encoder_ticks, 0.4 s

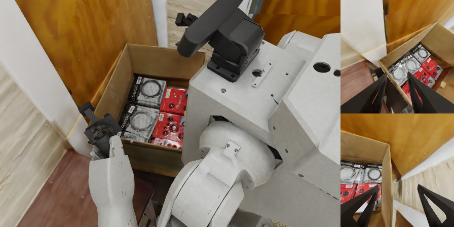R joints 7 0 -24 137 60 -44 80, 459 -349 209, 78 4 -62, 33 -87 36, 89. L joints -6 42 -14 -139 85 54 -49, 440 150 174, 65 -33 -69, -30 -94 17, 47. Camera -14 342 979, 31 -40 -86, -79 -61 0
2125,2047,1774,3607,2734,1552,2954,89,1980,2522,1883,469,3011,2664,1485,47

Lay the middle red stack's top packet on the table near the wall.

2088,2016,1692,3553,2689,1603,2983,89,2138,2630,1723,482,3066,2667,1526,47
